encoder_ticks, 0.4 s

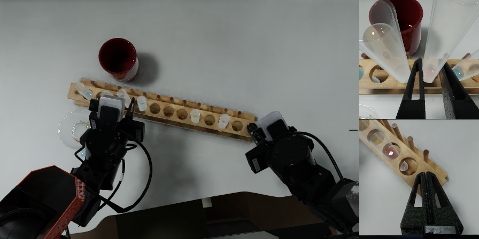R joints 39 104 -12 -54 -13 7, 282 -141 98, 69 32 -65, 42 -91 -1, 0. L joints -35 120 -25 -73 14 -7, 369 108 102, 84 -32 -43, -34 -94 3, 17. Camera 178 23 935, 17 -2 -99, -12 -99 0
2496,3228,1907,1435,1902,2126,0,1649,3414,1764,1213,2212,1973,17

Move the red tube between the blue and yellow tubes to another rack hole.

2496,3225,1900,1466,1902,2128,0,1649,3414,1764,1213,2212,1970,5
